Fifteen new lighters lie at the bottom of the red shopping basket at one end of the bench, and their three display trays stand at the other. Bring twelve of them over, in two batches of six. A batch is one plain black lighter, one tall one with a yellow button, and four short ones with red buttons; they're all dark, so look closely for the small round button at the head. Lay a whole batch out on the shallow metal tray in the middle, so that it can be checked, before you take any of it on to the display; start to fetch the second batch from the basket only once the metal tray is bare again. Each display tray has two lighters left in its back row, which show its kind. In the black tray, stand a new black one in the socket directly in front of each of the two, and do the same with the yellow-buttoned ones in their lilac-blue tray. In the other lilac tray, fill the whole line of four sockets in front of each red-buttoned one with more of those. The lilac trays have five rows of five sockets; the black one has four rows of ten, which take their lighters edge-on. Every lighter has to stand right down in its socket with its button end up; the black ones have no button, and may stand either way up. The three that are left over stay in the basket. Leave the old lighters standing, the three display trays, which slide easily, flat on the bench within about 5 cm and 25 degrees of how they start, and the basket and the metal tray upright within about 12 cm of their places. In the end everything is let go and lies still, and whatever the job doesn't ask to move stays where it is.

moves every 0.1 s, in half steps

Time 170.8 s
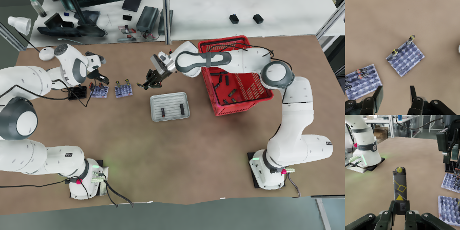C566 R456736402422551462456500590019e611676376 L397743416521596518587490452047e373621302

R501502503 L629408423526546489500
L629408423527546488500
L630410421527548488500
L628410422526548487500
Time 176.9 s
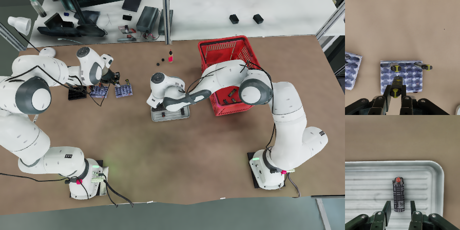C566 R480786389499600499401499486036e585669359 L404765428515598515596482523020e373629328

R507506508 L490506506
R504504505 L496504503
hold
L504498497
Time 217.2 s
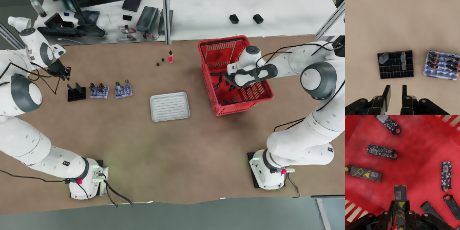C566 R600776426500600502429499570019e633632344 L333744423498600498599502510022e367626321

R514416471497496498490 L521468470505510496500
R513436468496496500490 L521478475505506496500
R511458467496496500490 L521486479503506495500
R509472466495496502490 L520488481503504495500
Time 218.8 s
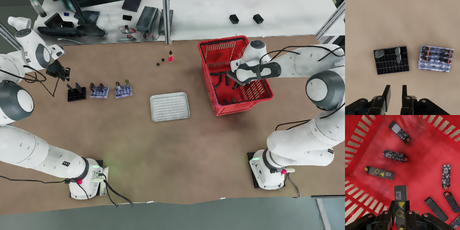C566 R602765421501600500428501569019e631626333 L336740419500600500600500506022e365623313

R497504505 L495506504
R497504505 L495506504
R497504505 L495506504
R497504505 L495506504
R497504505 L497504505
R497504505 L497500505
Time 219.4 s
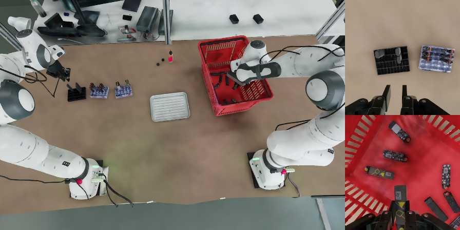C566 R602765421501600500428501569019e631626333 L336741419500600500600500506022e365623314

R497504505 L498498503
R497504505 L498496503
R497504505 L498496503
R497504505
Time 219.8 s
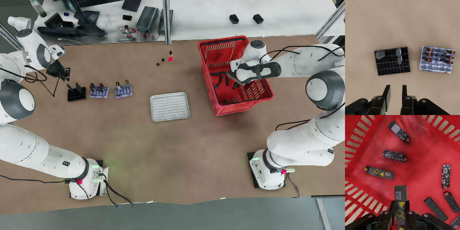C566 R602765422500600500428501569019e631626333 L336741420500600500600500506022e365624314

R498502503
hold
hold
hold
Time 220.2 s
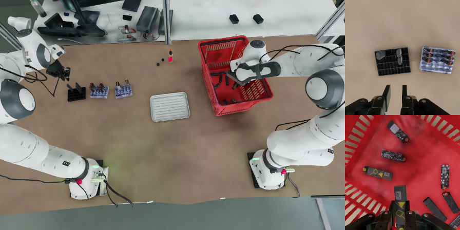C566 R602766422500600499428500569019e631626334 L335741420500600500600500506022e365624314

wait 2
R486450497501516498490
R471402495503534499490
R453356490501548498490
R444326481503556495490
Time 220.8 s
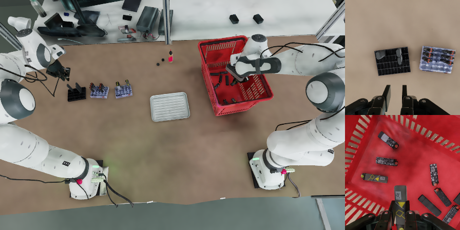C566 R597756424496600498439499579019e629625329 L336741420500600500600500506022e365624314

R431320471502560492490
R425328466503562490490
R413346463502564492490
R403362465503564495490
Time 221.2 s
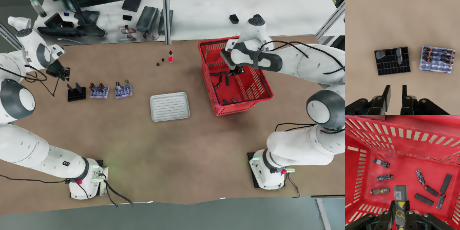C566 R584731421498600500464500593019e624622316 L336741420500600500600500506022e365624314

R389384466503564495490
R377400466502564497490
R365424464500564496490
R356440466499564497490
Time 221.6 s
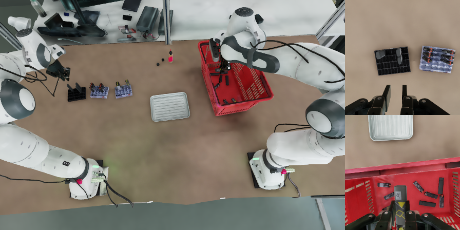C566 R564716416498600501493499600019e621622313 L336741420500600500600500506022e365624314

R348466469499564497490
R346488477499564497490
R347512484498564495490
R345526487497564496490
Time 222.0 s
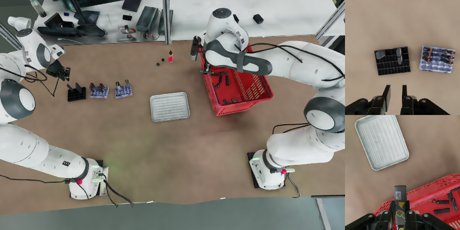C566 R540713410498600502524498597019e619623320 L336741420500600500600500506022e365624314

R343542491497562496490
R344554493497562498490
R348570494499564497490e436566615
R353582494499564497490e421574601
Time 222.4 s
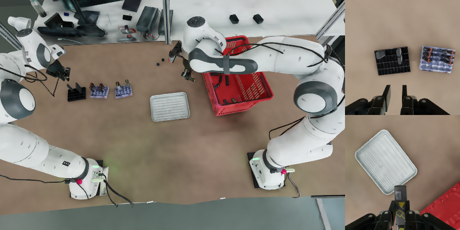C566 R516721406498600500552501586019e614630336 L336741420500600500600500506022e365624314

R364596498502564497490
R368604498505564496490
R377616503505564498490
R384624507507564499490
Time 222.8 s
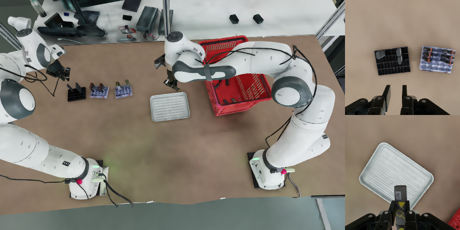C566 R498737402499600498575501566019e601641346 L336741420500600500600500506022e365624314

R392632509507562499490
R396636511509562500490
R397634509509562500490
R398630507509564500490
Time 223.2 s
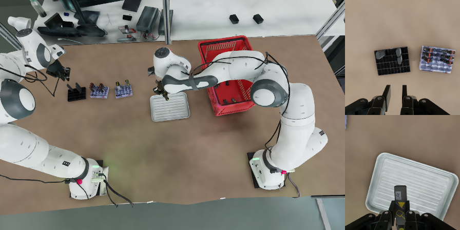C566 R485756400499600498590501544019e590653352 L336741420500600500600500506022e365624314

R408622509510562499490
R418614512510560499490
R438602516511542501490
R454594520511526501490
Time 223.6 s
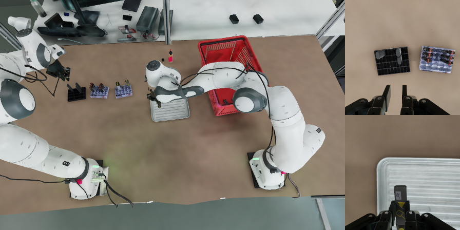C566 R474777398500600498599500517019e578669353 L336741420500600500600500506022e365624314

R472578521511514501490
R483566523511510501490
R487548520511508501490
R489534517511506501490
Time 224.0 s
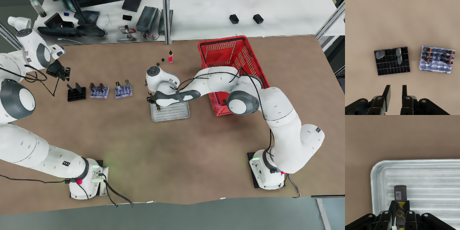C566 R473788399500600498599501514019e575677354 L336741420500600500600500506022e365624314

R488516514510506499490
R486504513510506499490
R486498513512506500490
R491496511510506499490
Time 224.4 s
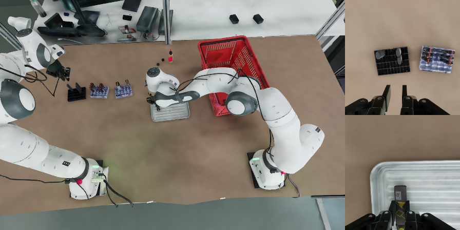C566 R472790399499600498599501514019e575678354 L336741420500600500600500506022e365624314

R494496510510506499490
R494498510510506499490
R493498508508504498490
R495498504505502498490
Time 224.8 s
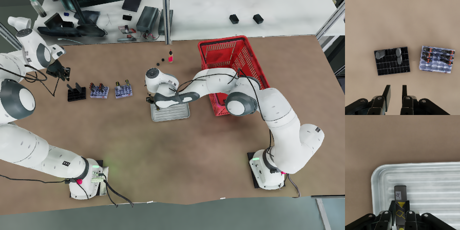C566 R471789400500600502599500512019e574678353 L336741420500600500600500506022e365624314

R496500503
hold
R503502504
hold
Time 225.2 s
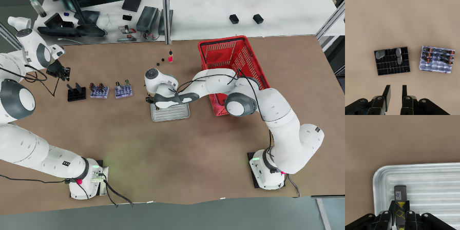C566 R471789401500600503599500512019e574679353 L336741420500600500600500506022e365624314

hold
hold
hold
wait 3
R502498497500500500514
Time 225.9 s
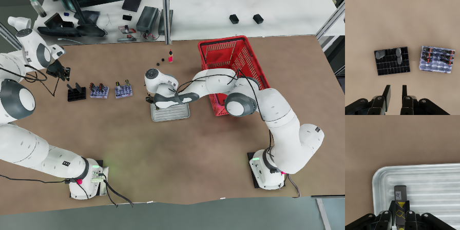C566 R471790401500600503599500512019e574679353 L336741420500600500600500506022e365624314

R502498497500500500509
R502498497500500500509
R502496497
R502482497
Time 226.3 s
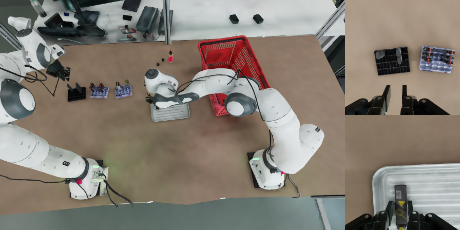C566 R471790401500600503599500512028e574679353 L336741420500600500600500506022e365624314

R502466497
R524420497497504501521
R548378497495506502521
R581350494491512504519
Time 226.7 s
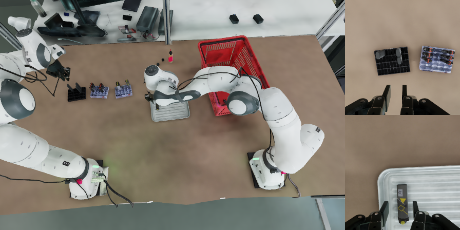C566 R471781402499600503599501511046e577674353 L336741420500600500600500506022e365624314

R609338485486516504505
R628340475485520503500
R638348469483520502500
R638356465483520502500
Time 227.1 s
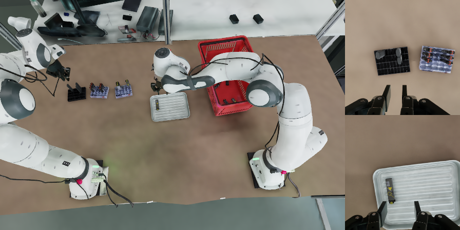C566 R484757404496600498600504502049e590655352 L336741420500600500600500506022e365624314

R635360463483518502500
R634364464485516503500
R635366467485514503500
R638372469486514504500
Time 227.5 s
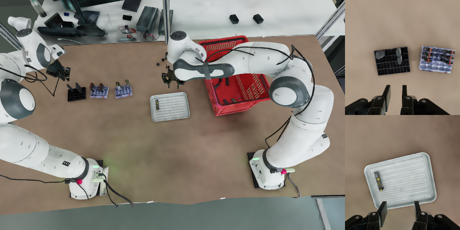C566 R501736402495599491600505491049e603639345 L336741420500600500600500506022e365624314

R641378473486516504500
R650388473486516504500
R654398473485516506500
R660414475487516507500
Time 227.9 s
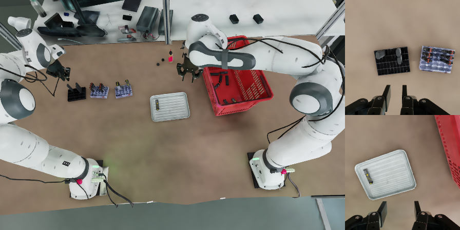C566 R522719401493599485598504482049e614628332 L336741420500600500600500506022e365624314

R667428476487516507500
R673452477490516506500
R677470477489516508500
R676498476489516508500
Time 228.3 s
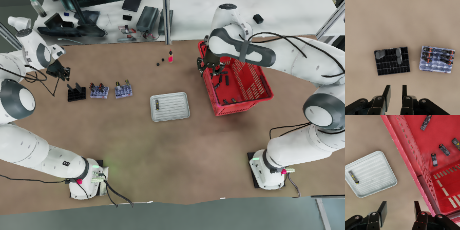C566 R547711401492597479597502474049e620623319 L336741420500600500600500506022e365624314

R671518476489518508500
R653554475490518510500
R634582476490518510500
R592618478490518510500
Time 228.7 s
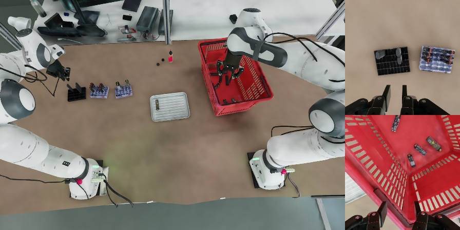C566 R571720399491596472594498466049e624621312 L336741420500600500600500506022e365624314

R556642485491518511500
R525660489491518511500
R507668495490518513500
R497672501491516511500
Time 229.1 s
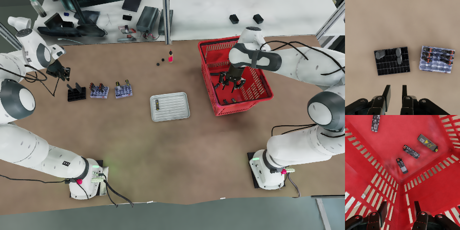C566 R578742396489594468591497459049e625622318 L336741420500600500600500506022e365624314

R493672508491514511500
R492660510494512510500
R491650511498508508500
R496630511501506507500
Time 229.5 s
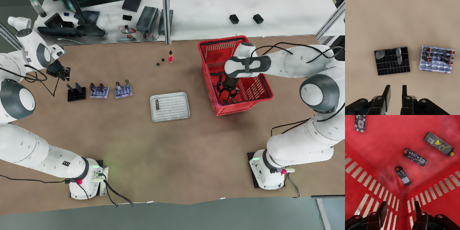C566 R577766396485592465589498455049e625627334 L336741420500600500600500506022e365624314

R500616512503504504500e489540578
R503596511e487534561
R506582510
R501562510
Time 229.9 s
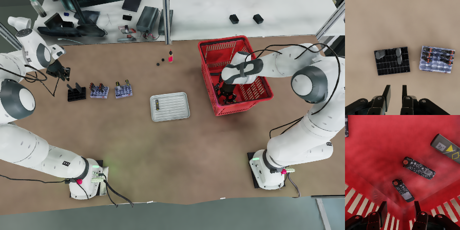C566 R577780395484592464589498454049e624632344 L336741420500600500600500506022e365624314

R502550513505498503500
R506532515505498503500
R507520516505498503500
R506510517506500501500
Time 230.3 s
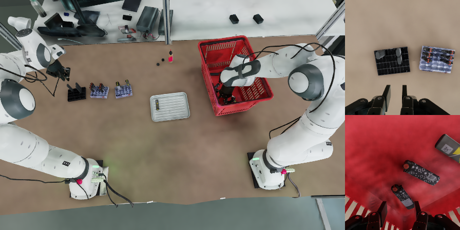C566 R577784395484592464589498454049e624634347 L336741420500600500600500506022e365624314

R506508517506500501500
R506506515506500501500
R506508515
R506506510
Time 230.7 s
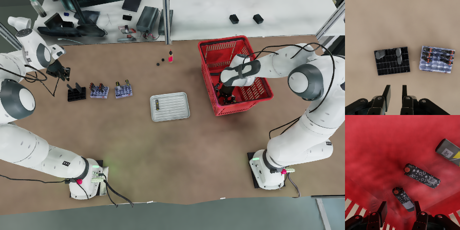C566 R577785397483593466589499454049e624635347 L336741420500600500600500506022e365624314

R503506506
R500504500
hold
hold
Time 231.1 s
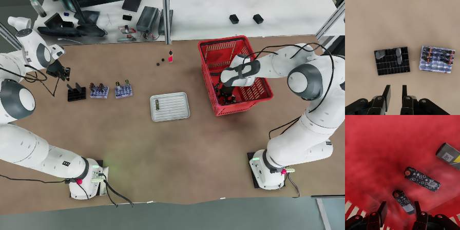C566 R577785397484593467589499454049e624635348 L336741420500600500600500506022e365624314

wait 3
R503502499
R505506498
R505508498
R504512497
R501512498
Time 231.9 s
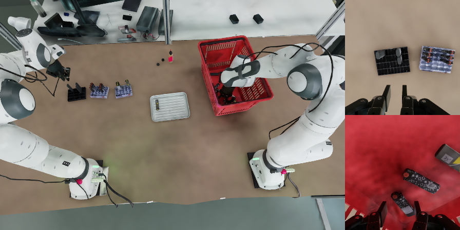C566 R578787397484593467589499454049e624635348 L336741420500600500600500506022e365624314

R501512498
R500512500
R500510500
R500510500
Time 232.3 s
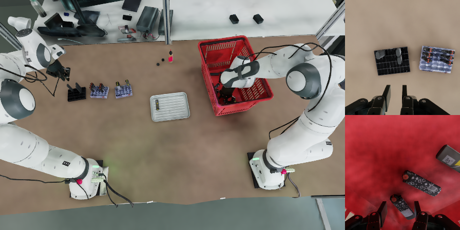C566 R578788397483593467589499454049e624636349 L336741420500600500600500506022e365624314

R500508500
R499508502
R499506502
R499506502
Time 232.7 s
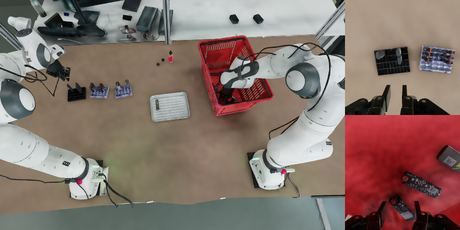C566 R578789397483593467589499454049e624637350 L336741420500600500600500506022e365624314

R499504502
hold
hold
hold
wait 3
